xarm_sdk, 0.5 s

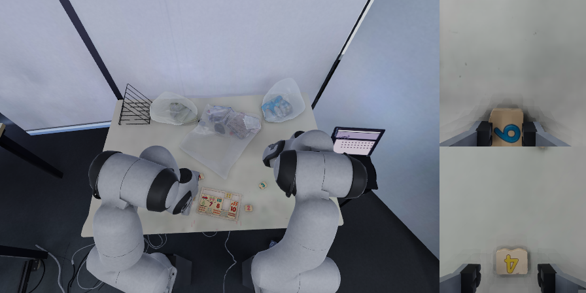R 486 -357 40, -1 0 -100, 63 78 0, 50. L 323 119 12, -1 0 -100, 98 -18 -1, 24. Camera -12 -31 1158, 48 1 -88, 2 -100 -1
right.set_servo_cartesian([486.3, -357.0, 40.4, -179.8, -0.3, 140.9])
right.set_gripper_position(549)
left.set_servo_cartesian([323.2, 119.2, 12.5, -179.7, 0.2, 79.7])
left.set_gripper_position(261)

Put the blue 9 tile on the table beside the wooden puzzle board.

right.set_servo_cartesian([491.2, -358.5, 28.8, -180.2, 0.1, 141.9])
right.set_gripper_position(548)
left.set_servo_cartesian([324.8, 119.3, 11.8, -179.8, 0.2, 79.0])
left.set_gripper_position(230)
